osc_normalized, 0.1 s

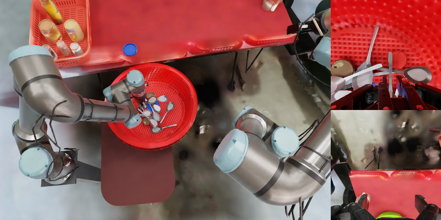R 371 -549 422, 49 0 -87, -3 100 -1, 87. L 337 93 -89, 0 0 -100, 93 38 0, 21. Camera -151 -7 1116, 34 -2 -94, -9 -100 -1

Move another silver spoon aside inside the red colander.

[0.000, 0.000, 0.000, 0.000, 0.000, 0.000, -0.99, 0.001, -0.001, -0.008, 0.000, 0.000, 0.000, 0.53]
